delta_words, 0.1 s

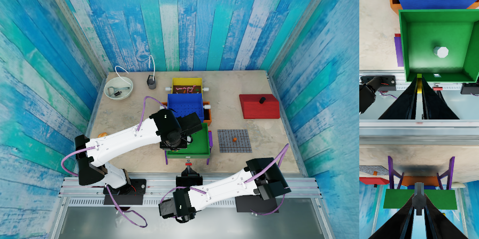R 22 726 160, 1 65 76, -100 1 1, 15. L -36 657 253, 1 98 17, 100 -1 0, 7. Camera 852, -2 87 49, 100 2 0

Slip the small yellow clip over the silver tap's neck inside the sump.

R left 2 up 4 away 3 tipaway 1 tipleft 1 close 15 L tipaway 0 close 7
